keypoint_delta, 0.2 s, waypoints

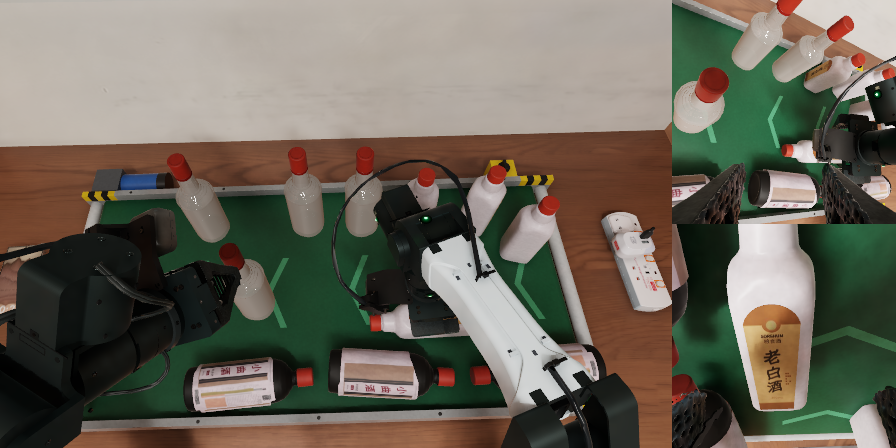R 137 696 234, 21 98 2, -6 -1 100, 90. L -143 464 181, 36 67 65, 86 -51 6, 44. Camera 843, -2 88 48, 100 2 0

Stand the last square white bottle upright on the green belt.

R529545494501499493502501502 L501499500503498500495503499
